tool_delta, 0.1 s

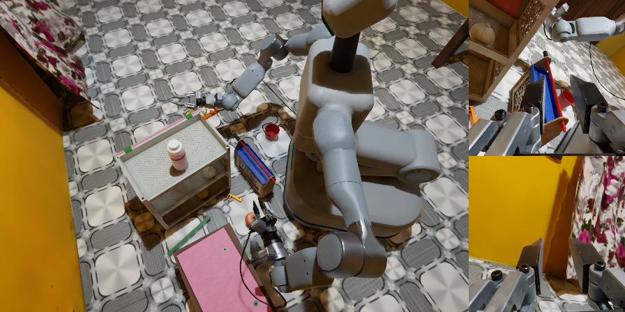R -310 1019 918, -97 -21 -14, -4 -39 92, 26. L 89 1005 370, -27 16 95, 71 -63 31, 23. Camera 1366, 0 87 50, 100 0 0

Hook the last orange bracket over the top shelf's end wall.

R410506451486474519501 L500500500500500500501
